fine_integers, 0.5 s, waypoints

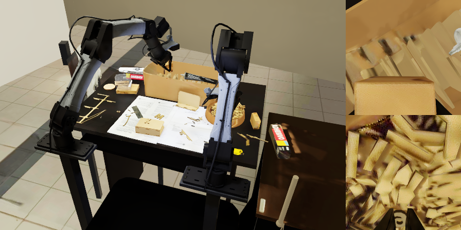R 361 -253 36, -1 -2 -100, 99 -16 -1, 12. L 524 75 122, 38 -24 -89, -53 -85 0, 43. Camera -636 -347 712, 78 26 -57, 32 -95 0
36115,-25270,3597,23883,20313,-297,1175,52400,7484,12205,28207,-8108,6701,4258

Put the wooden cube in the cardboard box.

36202,-25256,3855,23899,20397,-41,846,52505,7190,9397,28341,-7850,6465,3832
